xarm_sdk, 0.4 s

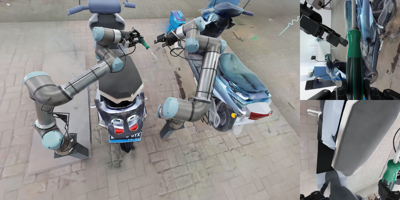R 419 -330 1105, 42 56 -72, -20 83 53, 88. L 474 -210 1114, 24 -91 -34, -9 33 -94, 33. Camera -338 14 1728, 45 -23 -86, -25 -96 13
right.set_servo_cartesian([419.3, -330.4, 1105.4, 143.8, 27.0, 175.0])
right.set_gripper_position(850)
left.set_servo_cartesian([473.8, -210.3, 1114.4, -110.1, 0.0, -165.4])
left.set_gripper_position(321)

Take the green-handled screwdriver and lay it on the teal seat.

right.set_servo_cartesian([409.2, -261.2, 1157.0, 133.6, 22.3, 175.2])
left.set_servo_cartesian([473.8, -210.3, 1114.3, -110.1, 0.0, -165.4])
left.set_gripper_position(0)
